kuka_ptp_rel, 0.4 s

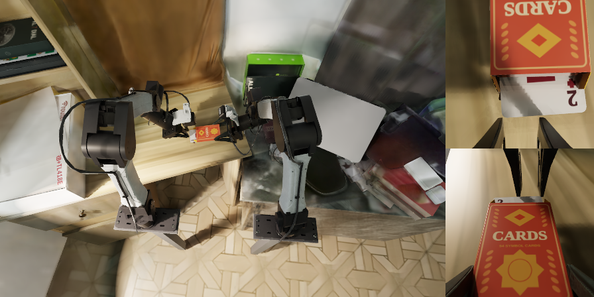R joints 15 121 70 -27 -66 -75, 331 20 48, -16 90 -41, 99 16 -4, 63. L joints 1 104 61 -42 34 81, 324 140 39, 8 -57 -82, -99 -15 1, 25. Camera -153 -23 848, 46 2 -89, 6 -100 1

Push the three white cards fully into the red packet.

R: PTP_REL {A1 -0.09, A2 -0.29, A3 -0.66, A4 0.98, A5 -0.04, A6 0.24}
R: GRIP(40.1)
L: PTP_REL {A1 -2.69, A2 -0.33, A3 0.46, A4 1.17, A5 -0.19, A6 -3.60}
L: GRIP(24.4)
